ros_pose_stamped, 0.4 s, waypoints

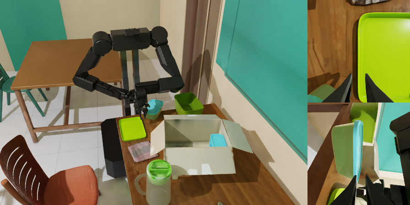R 168 16 87, 58 80 -15, 6 14 99, 14. L 363 0 78, 30 -1 -95, -1 -100 1, 22. Camera 1658 -246 1105, -80 20 -57, 24 97 0
right_pose: {position: {x: 0.1685, y: 0.0160, z: 0.0867}, orientation: {x: 0.223, y: 0.724, z: 0.617, w: 0.212}}
right_gripper: {position: 0.0142}
left_pose: {position: {x: 0.3635, y: -0.0004, z: 0.0777}, orientation: {x: 0.988, y: -0.005, z: 0.153, w: 0.004}}
left_gripper: {position: 0.0218}

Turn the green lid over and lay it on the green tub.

right_gripper: {position: 0.0139}
left_pose: {position: {x: 0.3780, y: 0.0006, z: 0.0183}, orientation: {x: 0.989, y: -0.003, z: 0.148, w: 0.001}}
